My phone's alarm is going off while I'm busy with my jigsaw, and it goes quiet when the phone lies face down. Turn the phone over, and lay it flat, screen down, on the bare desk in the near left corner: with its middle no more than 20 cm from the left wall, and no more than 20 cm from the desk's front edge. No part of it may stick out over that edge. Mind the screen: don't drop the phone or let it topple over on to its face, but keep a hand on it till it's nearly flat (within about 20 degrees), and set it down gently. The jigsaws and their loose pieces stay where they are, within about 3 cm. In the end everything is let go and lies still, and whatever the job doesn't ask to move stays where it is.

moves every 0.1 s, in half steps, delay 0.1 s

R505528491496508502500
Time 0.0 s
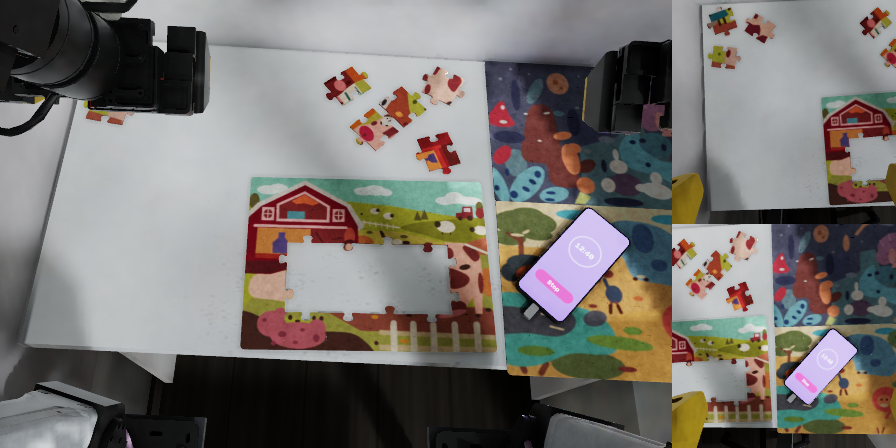C568 R571606322500589545600502495095 L460607325501589545600501497094

R513556485494516503500
R518578478492522505500
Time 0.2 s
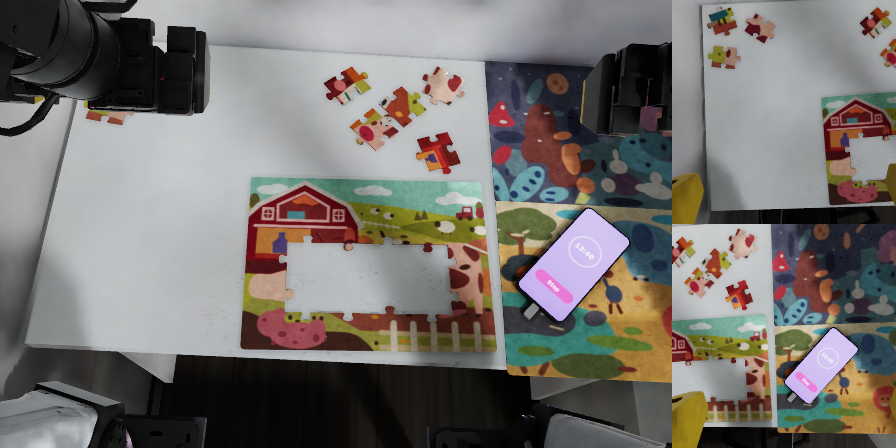C568 R571609321500590543600503495095 L460607325501589545600501497094

R515546486500520502500
R519538494504522500500
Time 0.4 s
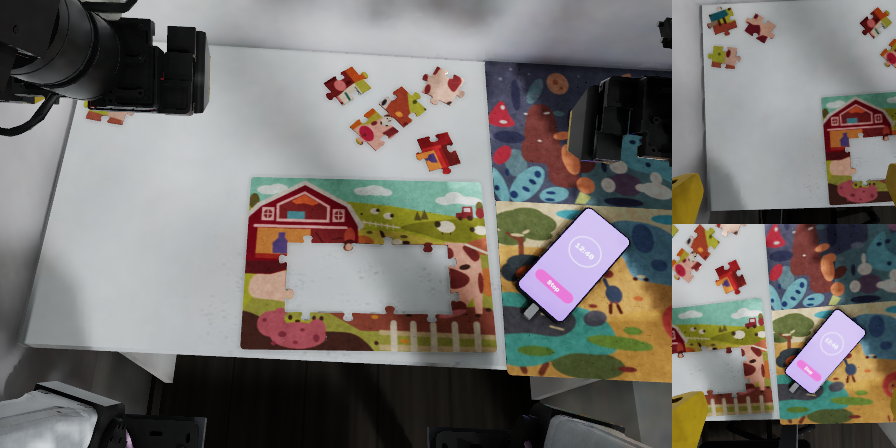C568 R572617318500593537599504490095 L460607325501589545600501497094

R520544496506526499500
R523566488500530502500
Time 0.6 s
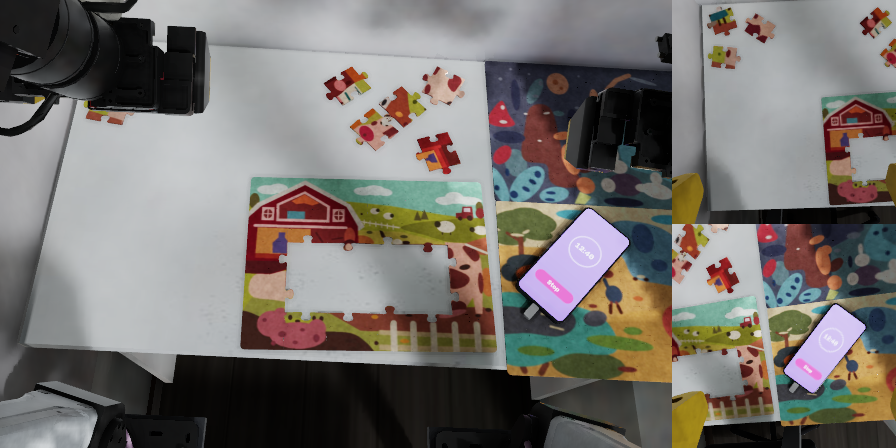C568 R573621318502593537599504486095 L460607325501589545600501497094

R519544492502524502500
R522542498504526500500
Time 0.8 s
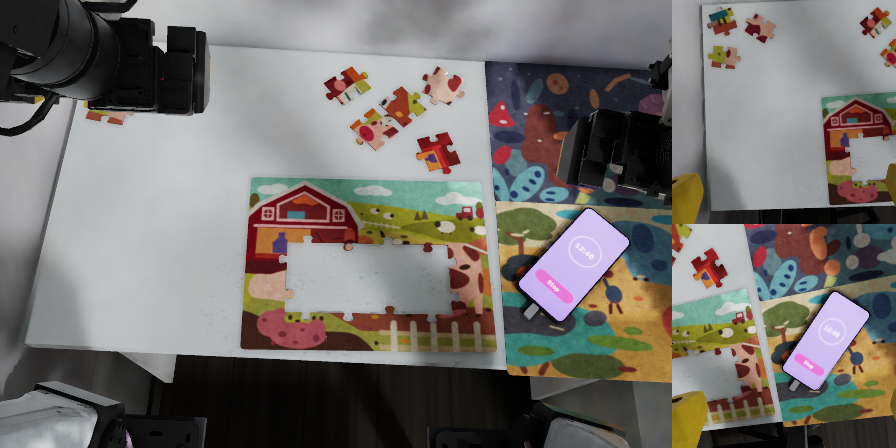C568 R574628315503594534598505479095 L460607325501589545600501497094

R522548500504530500500
R523566492500534500500
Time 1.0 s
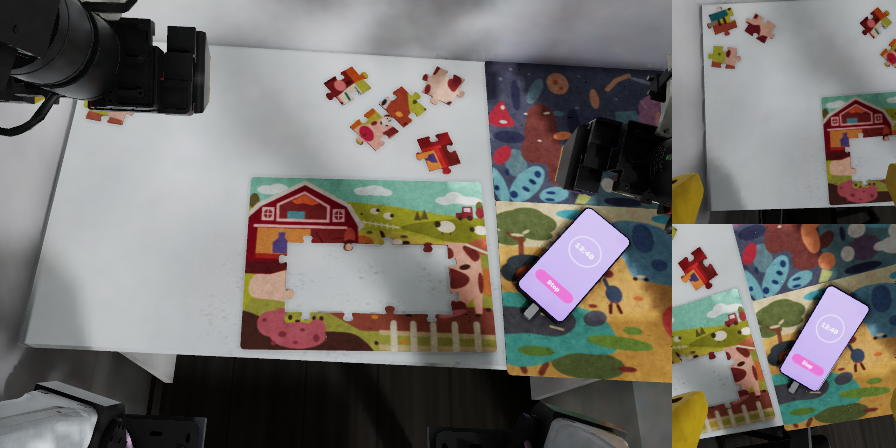C568 R575632315504594533596505474095 L460607325501589545600501497094

R525572491498538500500
R528570497500542500500
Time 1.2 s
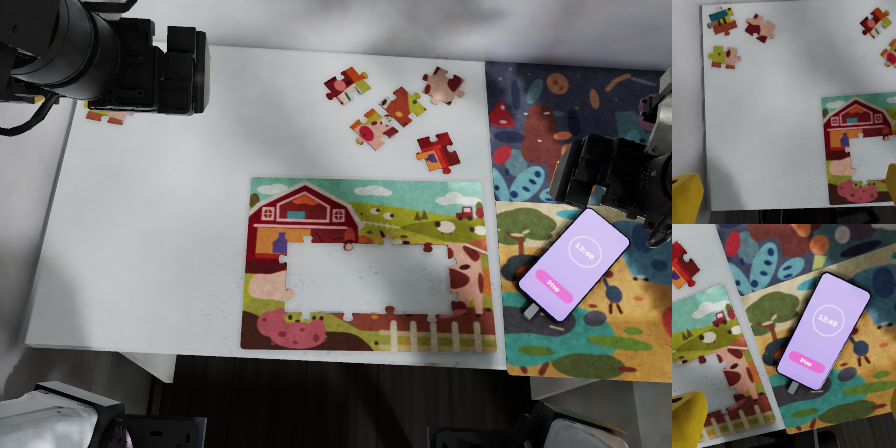C568 R576639313506596529594505467095 L460607325501589545600501497094

R526558501502538498500
R527554505502540498500
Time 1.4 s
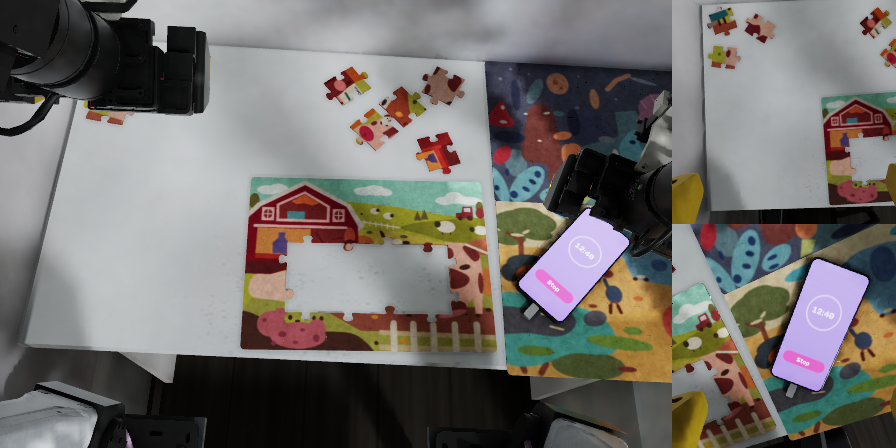C568 R577645312508596526591504458095 L460607325501589545600501497094

R527552507500538496500
R525552508498536498500
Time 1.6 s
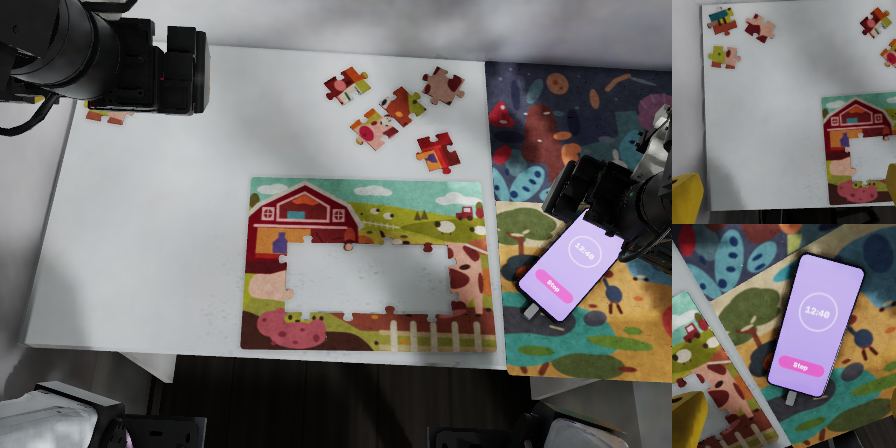C568 R579650311510596525587503451095 L460607325501589545600501497094

R521540506500528498500
R517530506500526496500
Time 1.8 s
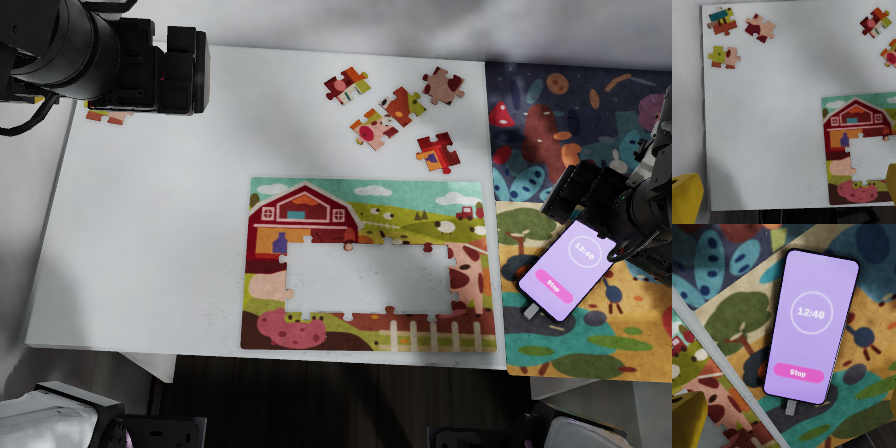C568 R580654311512597522583502444095 L460607325501589545600501497094

R515524507500524496500
R515524505500522496500
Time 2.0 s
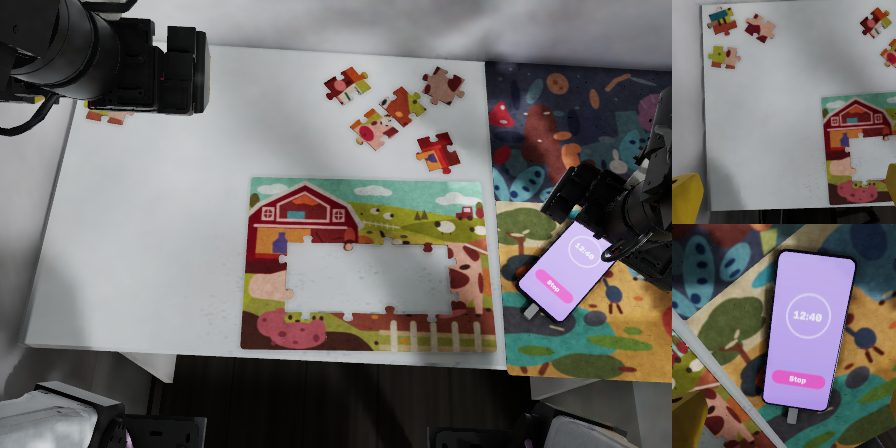C568 R581656312514597521580502440095 L460607325501589545600501497094

R512524503498520498500
R510522501498516498500
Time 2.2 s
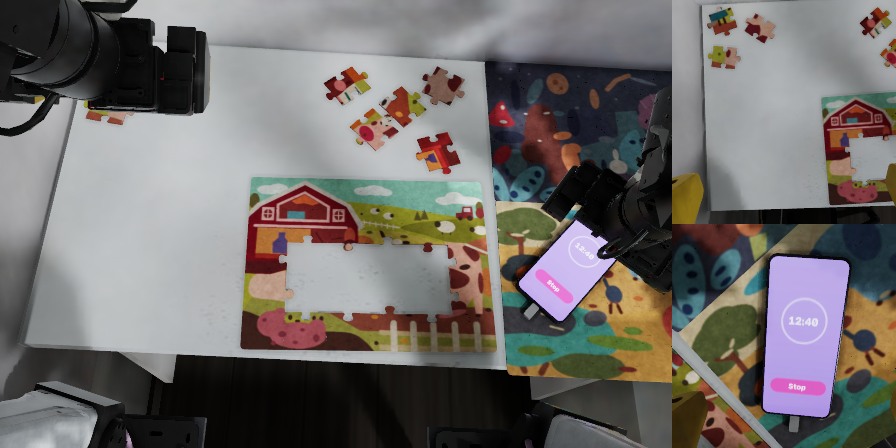C568 R582658312515597520577501436095 L460607325501589545600501497094

R508520501498516498500
R508520499498514498500
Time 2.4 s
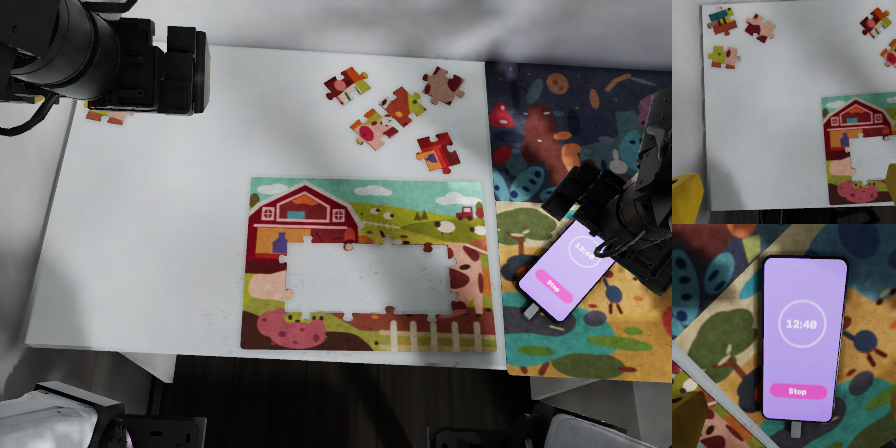C568 R583659312516597519575501434095 L460607325501589545600501497094

R506518499498514496500
R504514500498510496500
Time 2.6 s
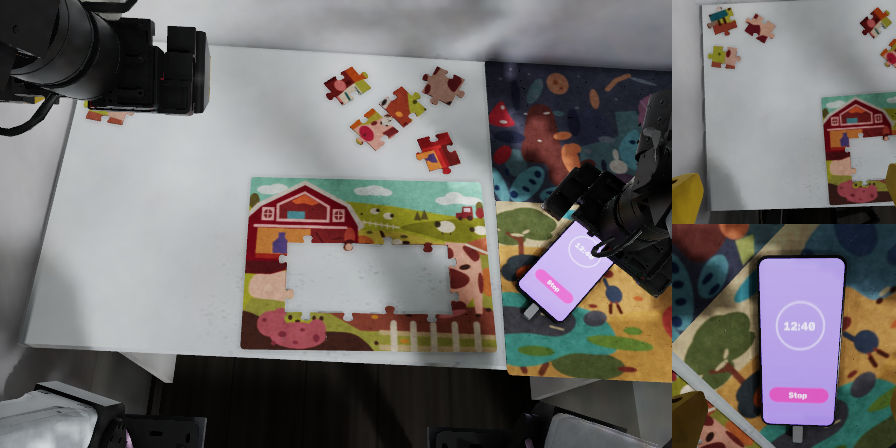C568 R583661312516597518572501431095 L460607325501589545600501497094

R504508500498506498500
R504506498
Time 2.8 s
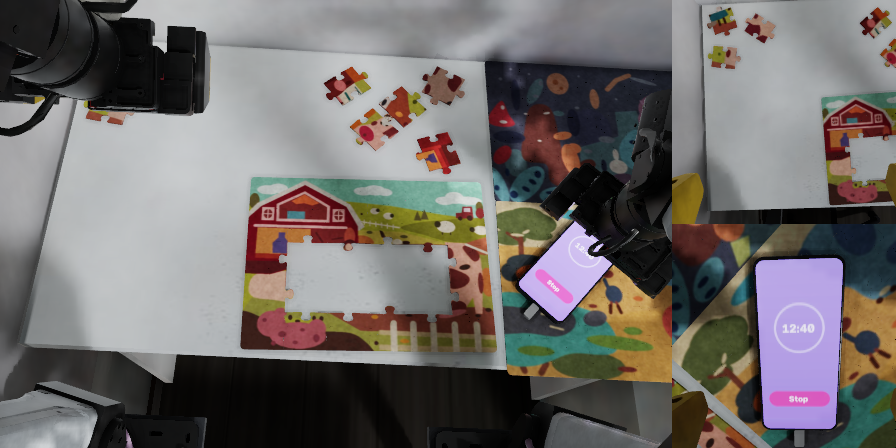C568 R583662313517597517571500430095 L460607325501589545600501497094

R504504498
R504504498
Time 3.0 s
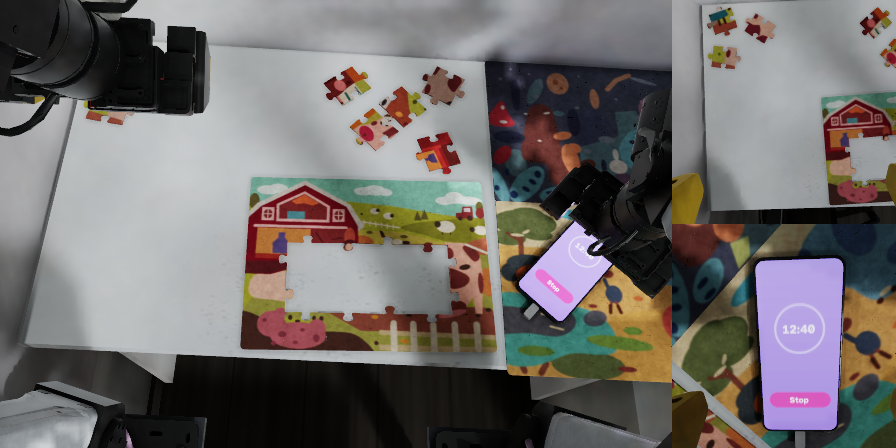C568 R583662313517597517571500429095 L460607325501589545600501497094

R502504496
R502504496
R502502496
R502504496
R502504496
R502504496
R502504496
R502502496
R510532501
R515556505
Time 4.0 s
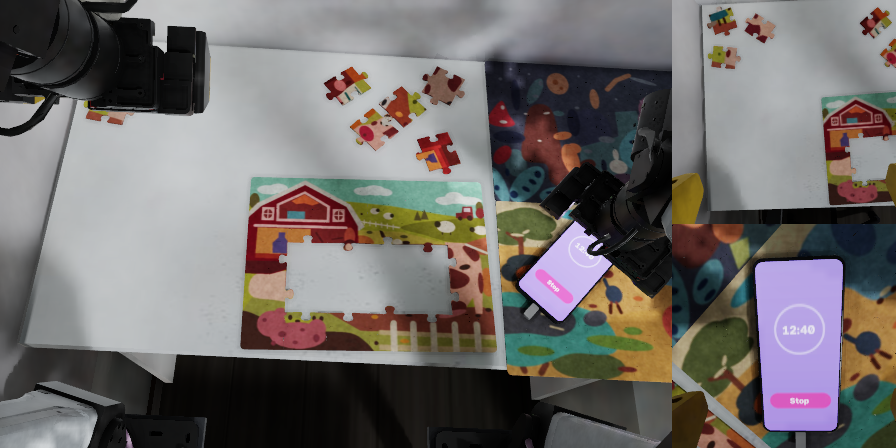C568 R583663313517597517570500429095 L460607325501589545600501497094

R517568506
R519558512
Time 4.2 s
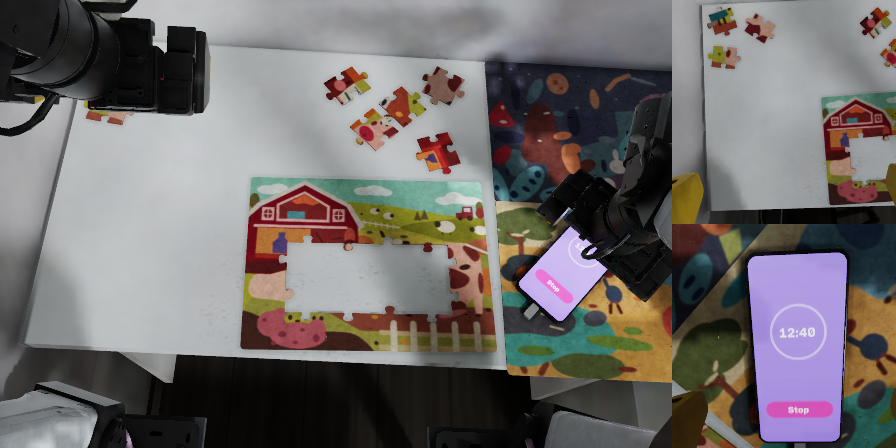C568 R584668312517598515570499429095 L460607325501589545600501497094

R520540522508500495500
R516532522508498495500
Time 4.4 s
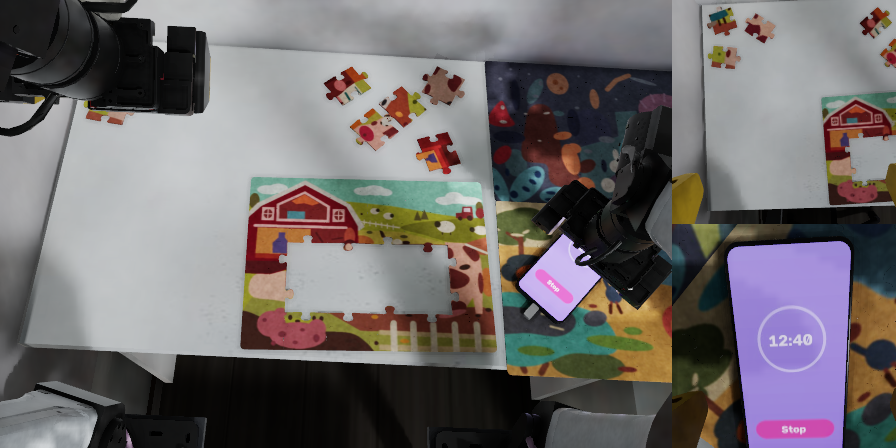C568 R585673312517598513569498428095 L460607325501589545600501497094

R514528519506498497500
R513520513
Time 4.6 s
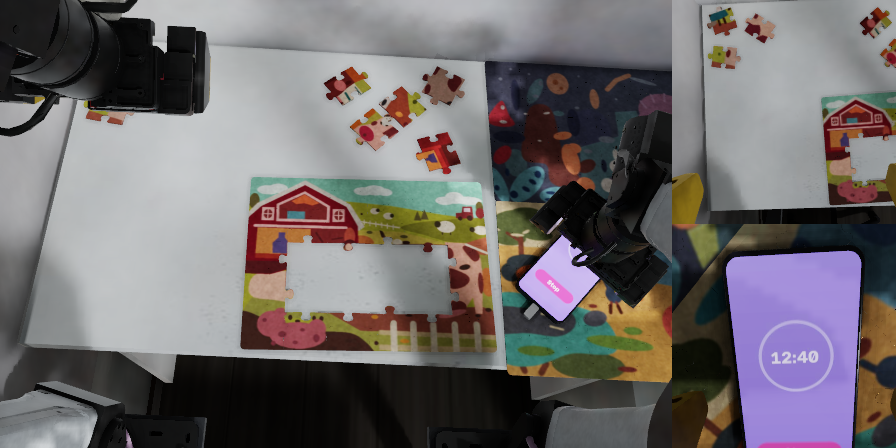C568 R585676313517597515569499428095 L460607325501589545600501497094

R511516509
R509514507
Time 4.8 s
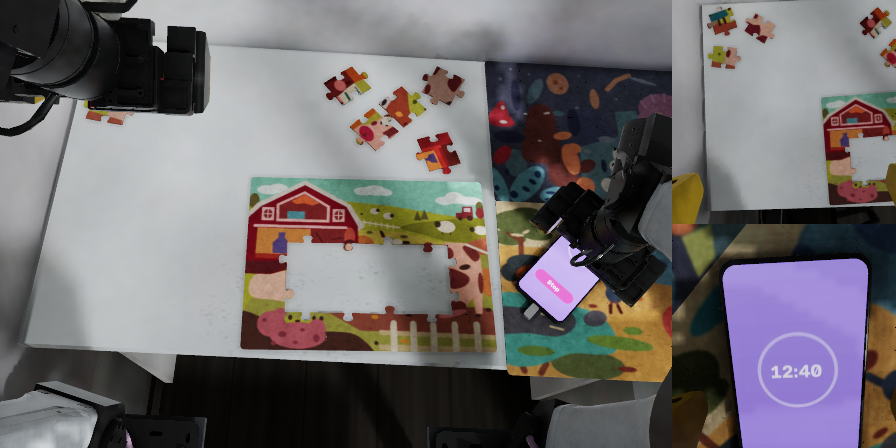C568 R586678314517597516569499428095 L460607325501589545600501497094

R507518505
R506520503
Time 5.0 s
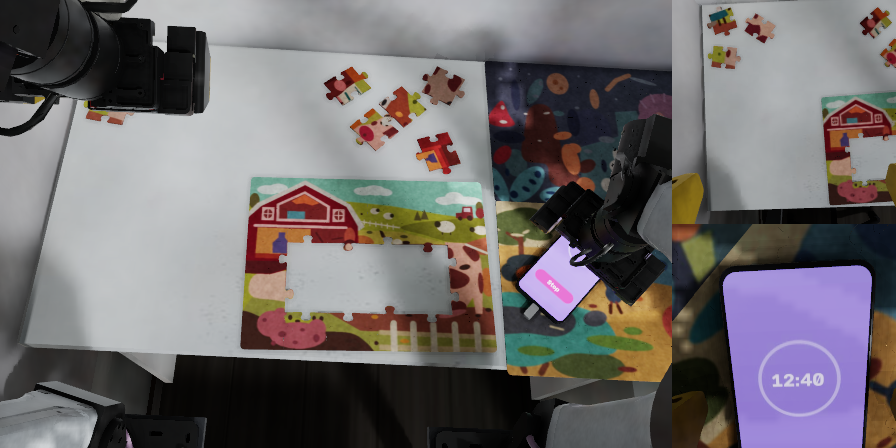C568 R587679315518597516569499428095 L460607325501589545600501497094

R506520503
R504512504
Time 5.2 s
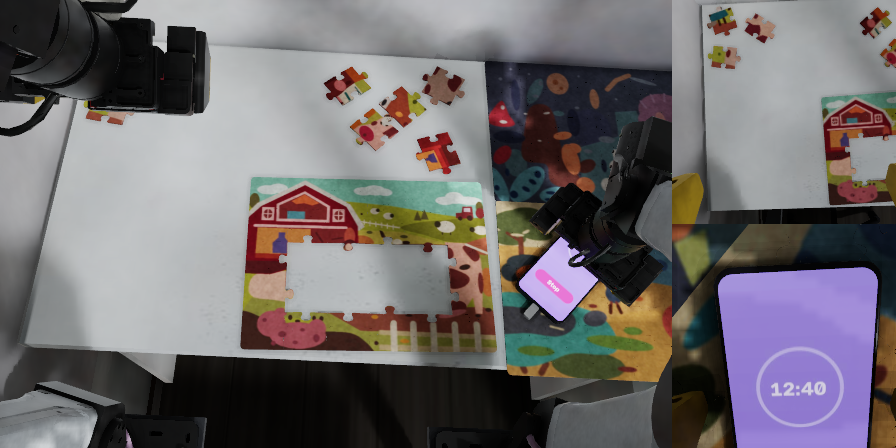C568 R587680315518597516569499428095 L460607325501589545600501497094

R504506502
R504502502
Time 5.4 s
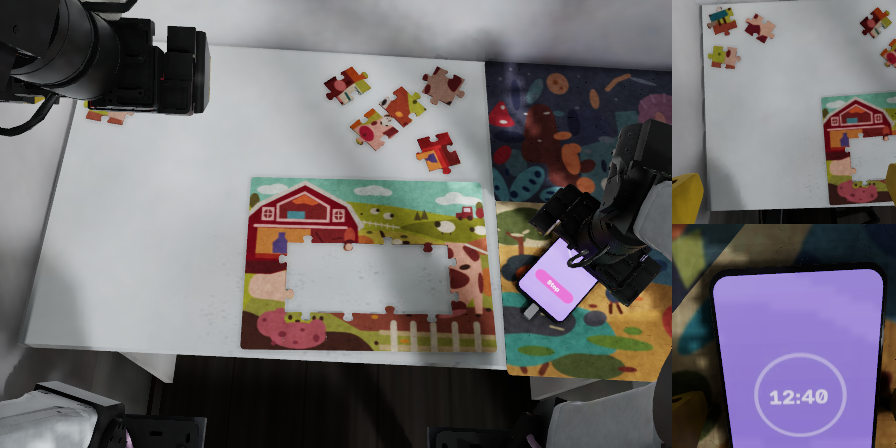C568 R587681315518597516569499428095 L460607325501589545600501497094

R502502500
R502504498
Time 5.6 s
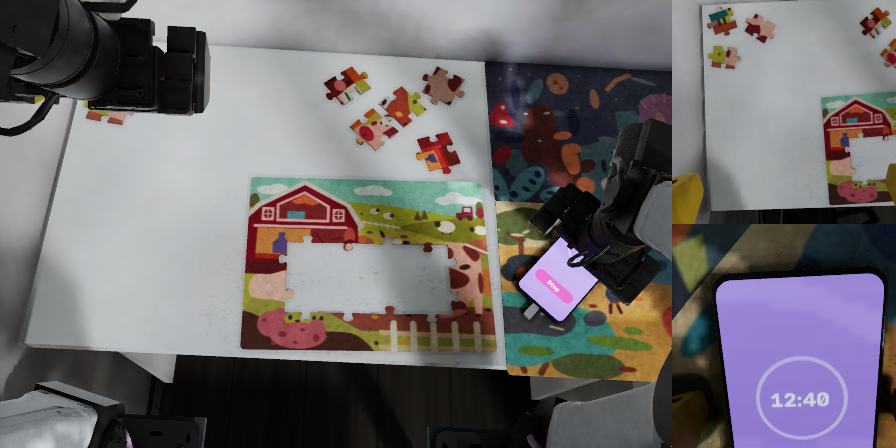C568 R587681316518597517569499428095 L460607325501589545600501497094

R502504498
R502504496
R502504496
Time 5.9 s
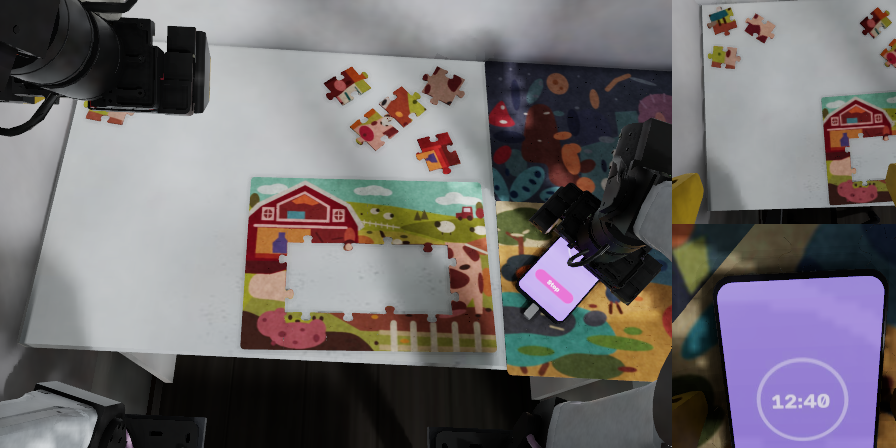C568 R587681316518597517569500428095 L460607325501589545600501497094

R502504496
R500502496
R500502496
R500502496
R500502496
R500502496
R500502496498498500467
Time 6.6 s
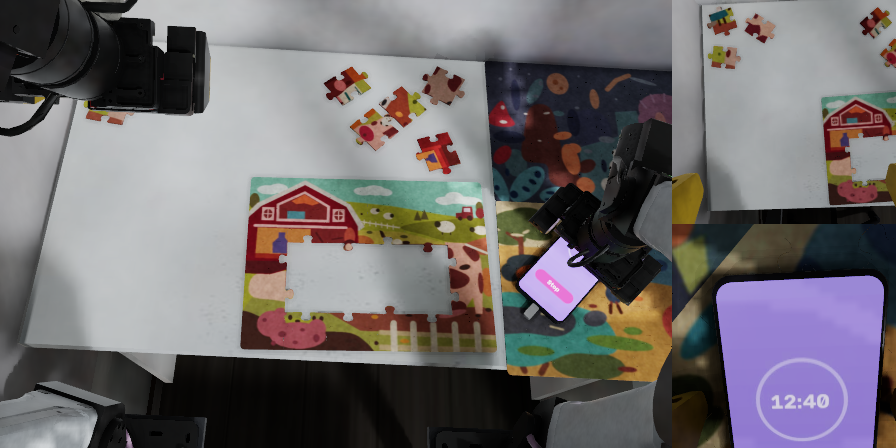C568 R587681316518597517570500428095 L460607325501589545600501497094

R500502496498500500467
R500502498500500500483
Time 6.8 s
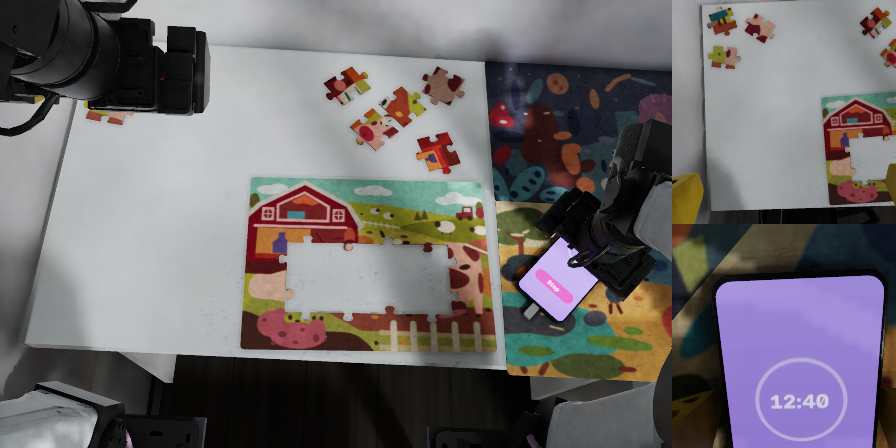C568 R587681316518597517570499428077 L460607325501589545600501497094

R500502498500500500489
R500502498500500500489
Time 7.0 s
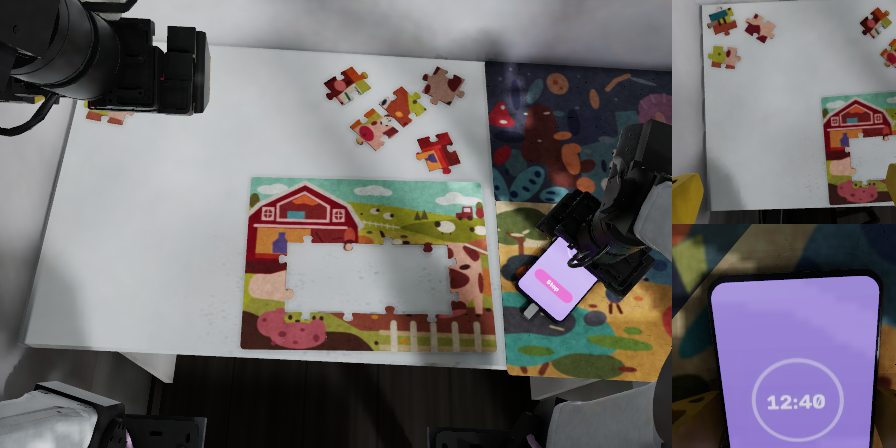C568 R588681316518597517570499428074 L460607325501589545600501497094

R500502498500500500489
R494476501507500505490 L504508500505496487500
R486450501515502509490 L510516499507490473500
R480440504528502515490 L514522499510486461500
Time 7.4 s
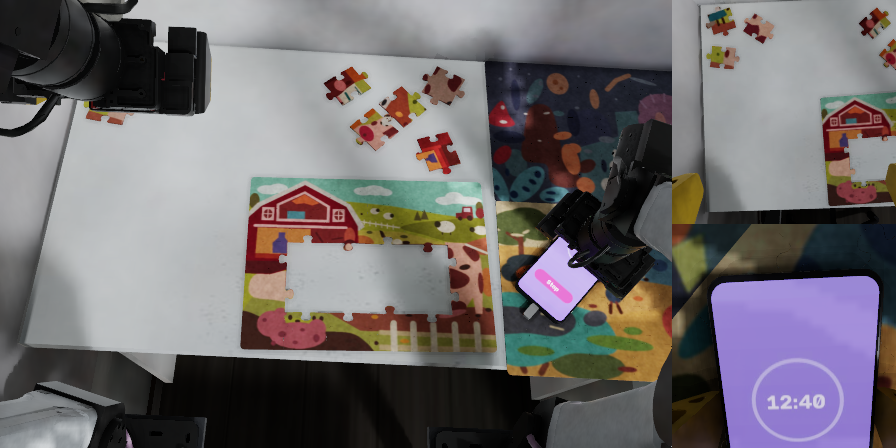C568 R587681315518597517570500428074 L460608325502589545600499497094

R477438512538504520490 L520514502515484454500
R471448515543502526490 L525508508519486450500
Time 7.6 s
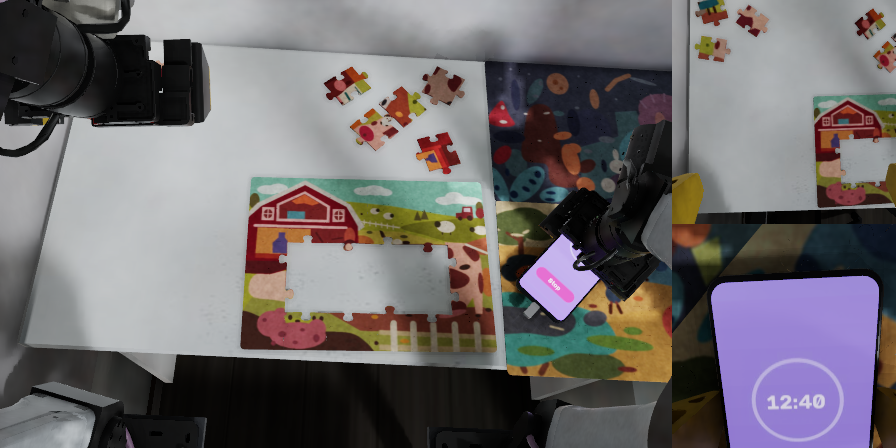C568 R586676315515596523569506428074 L459611324507589545600491502094

R466454522545500532490 L529508509519488448500
R459450530550498533490 L531508511519490446500
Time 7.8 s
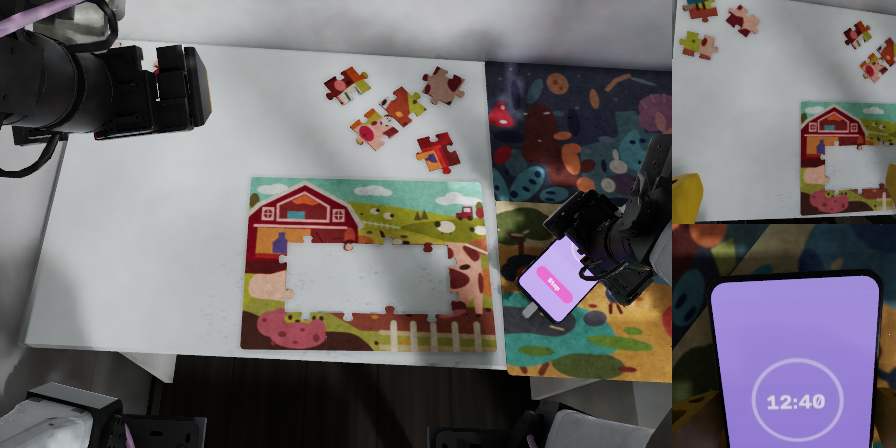C568 R585674314510595530567516428074 L460613324514586549598481506094

R458444538552496535490 L533506513519492446500
R452440545554492537490 L536506514518492444500
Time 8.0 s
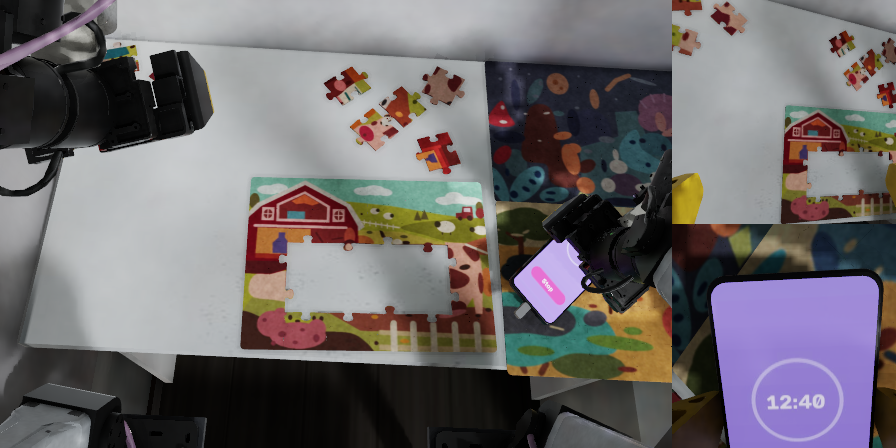C568 R582672313503592538565527429074 L461616323522583552595469509094

R448438545552492539490 L536504514518494444500
R442436546552488539490 L538502514516496444500
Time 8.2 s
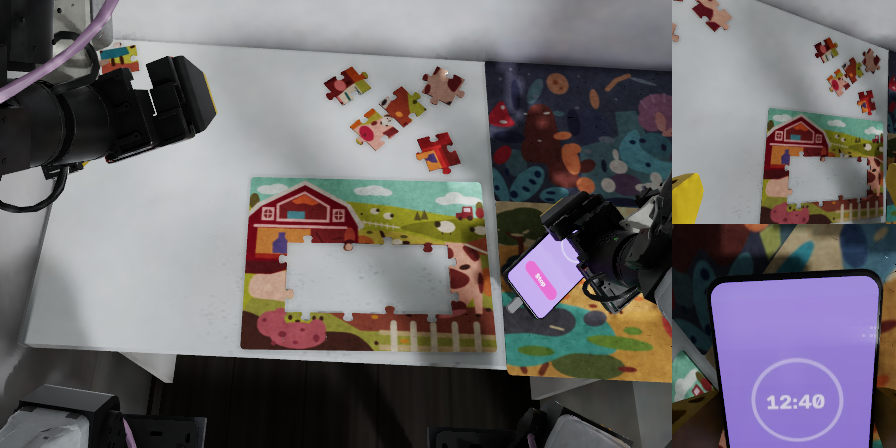C568 R579670315495588547562539432074 L463619323530578554590458511094

R436432547550486541490 L538500514516498444500
R432430547550484541490 L540498514516502442500
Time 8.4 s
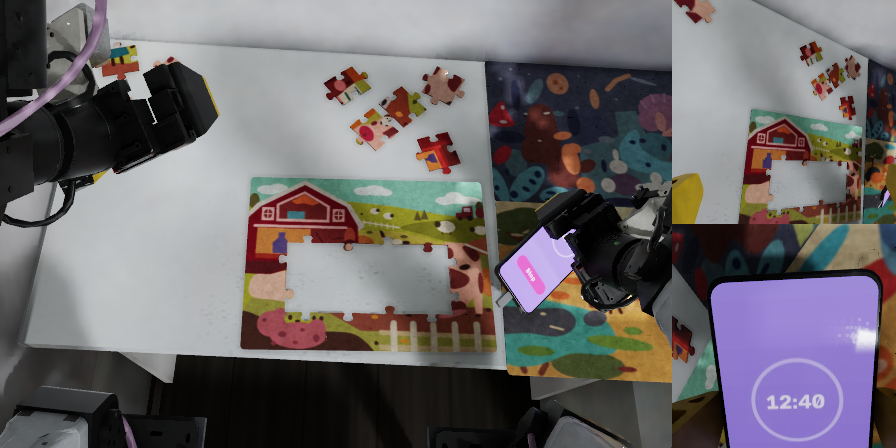C568 R576669316489584552559548435074 L464621323536575556585449513094

R430428545549482543490 L537498512516504442500
R424426546549480543490 L539496510516506442500
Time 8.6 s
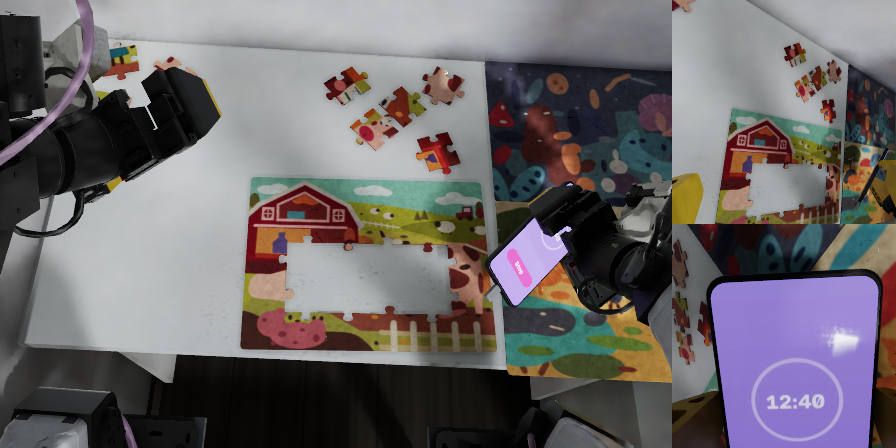C568 R571666318478577560555561442074 L466624324546567558576436514094

R420424546547476545490 L541496510516508444500
R414422545545472544490 L543494508516512444500
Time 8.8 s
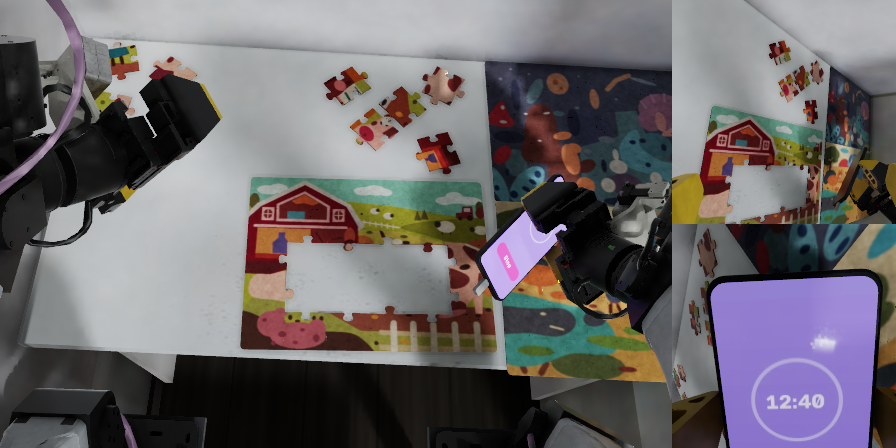C568 R568665319471572564550568447074 L467626324552562559569429514094

R410420545545470546490 L541492508516514444500
R404422544543466544490 L541492508516516444500
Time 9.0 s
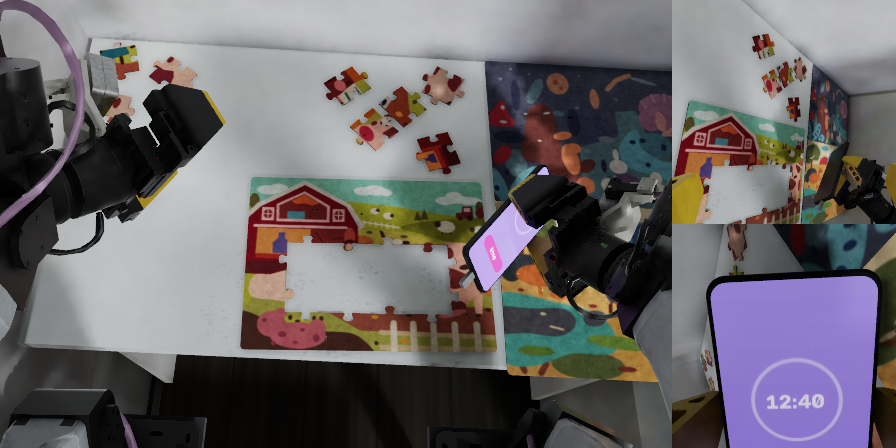C568 R560662321459561568544578455074 L471630324562552559557419513094

R400424540539466546490 L543490508517518446500
R400422540537464545490 L543488506517522450500
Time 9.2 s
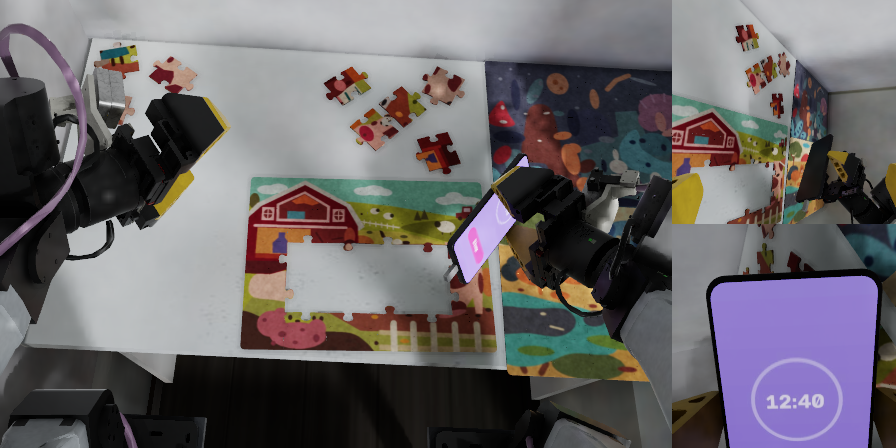C568 R553660323449553568538585463074 L473633324569544558546412511094

R402420540536462543490 L539488506515524452500
R427424534533470531490 L531480505514520464500
